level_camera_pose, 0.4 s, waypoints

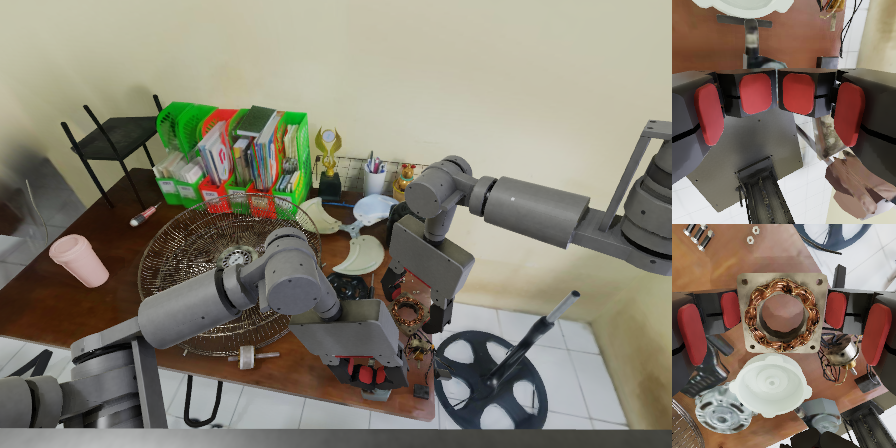R 199 768 457, 0 100 0, 66 0 -75, 84. L 101 755 266, 39 92 -9, 89 -40 -23, 1. Base. Camera 799, 0 70 72, 100 0 0
R550692364500600500566500425084 L525689316539592491589460477001 B500500500

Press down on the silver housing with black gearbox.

R550692364500600502566501425066 L525689316539592490589460477000 B500500499
